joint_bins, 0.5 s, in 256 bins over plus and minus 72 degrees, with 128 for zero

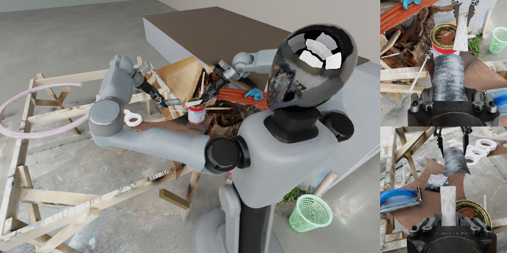R joints -124 -58 94 92 84 -24 -39, 487 95 171, 2 71 -70, 100 -4 -1, 28. L joints 124 28 -98 -73 -46 14 84, 514 294 181, 4 -57 -82, -100 -8 0, 64. Camera -288 380 785, 68 -20 -70, -27 -96 0

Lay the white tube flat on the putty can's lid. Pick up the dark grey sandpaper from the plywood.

124 120 124 105 119 143 104 0 122 129 137 128 124 126 126 57
